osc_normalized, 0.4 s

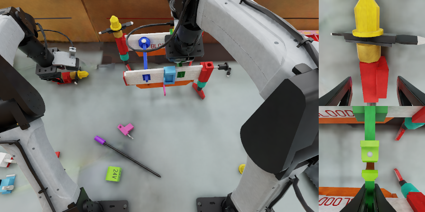R 437 -68 157, 30 2 -95, 6 -100 -1, 10. L 474 381 50, 12 1 -99, -99 -12 -12, 59. Camera 80 6 553, 43 -1 -90, -3 -100 0

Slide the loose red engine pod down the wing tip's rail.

[-0.002, 0.001, -0.001, 0.000, 0.000, 0.000, 1.00, 0.009, 0.001, -0.059, 0.000, 0.000, 0.000, -0.22]
